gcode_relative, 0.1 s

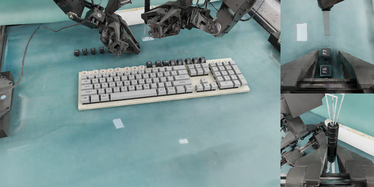R 161 5 123, 77 62 -14, 63 -78 -1, 11. L 158 36 15, -6 -75 -66, -100 7 1, 31. Camera -447 179 487, 65 -17 -74, -24 -97 1

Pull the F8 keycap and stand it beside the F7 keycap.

T1 G91 G1 X-1.0 Y-0.1 Z0.1 A0.0 B0.0 C0.0 S0.0
T2 G91 G1 X-3.3 Y0.3 Z9.2 A-0.2 B-0.1 C-0.1 S31.6
